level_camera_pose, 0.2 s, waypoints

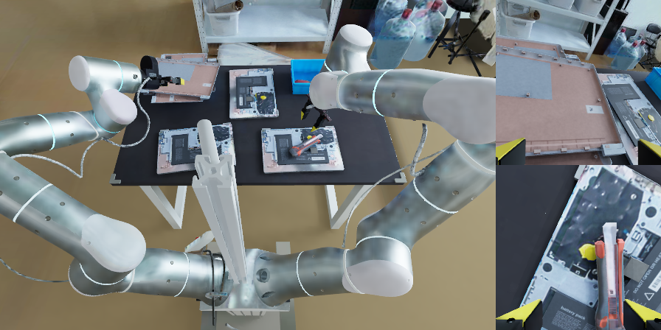R 219 851 695, -21 98 -6, 48 5 -88, 60. L -314 773 848, 50 64 58, 87 -37 -33, 85. Camera 970, -2 86 51, 100 2 0
R555713424479598494548505412060 L422693462550564558587463467085

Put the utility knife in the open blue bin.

R555717419482598492550502413061
